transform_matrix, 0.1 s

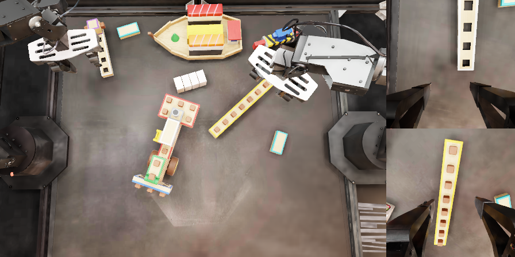R 156 -180 114, 9 -8 -99, -62 -78 0, 53. L 217 295 97, 2 -2 -100, 22 -97 2, 52. Camera -29 15 697, 13 0 -99, -1 -100 0
right matrix: 0.778 -0.622 0.091 0.156 -0.617 -0.783 -0.075 -0.180 0.118 0.002 -0.993 0.114; gripper: 0.053
left matrix: 0.975 0.222 0.023 0.217 0.223 -0.975 -0.018 0.295 0.019 0.023 -1.000 0.097; gripper: 0.052

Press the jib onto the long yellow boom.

right matrix: 0.710 -0.703 0.030 0.174 -0.703 -0.711 -0.027 -0.195 0.041 -0.002 -0.999 0.107; gripper: 0.054
left matrix: 0.973 0.231 0.006 0.216 0.231 -0.973 -0.002 0.300 0.005 0.003 -1.000 0.090; gripper: 0.053
